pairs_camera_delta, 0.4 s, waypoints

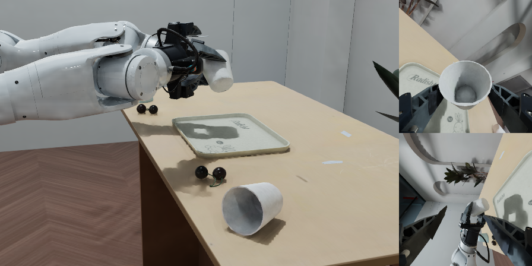R 2 -167 1122, 50 -26 83, 0 96 29, 80. L 44 -151 1282, 96 27 -10, 7 -56 -82, 69. Camera 387, 0 -96 -30

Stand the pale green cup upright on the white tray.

R: position x=+1 y=+1 z=+0 rotation rx=-0.4 ry=-0.2 rz=+0.2 grip=+1 | L: position x=+30 y=+29 z=+40 rotation rx=+34.7 ry=+5.4 rz=+8.2 grip=-19
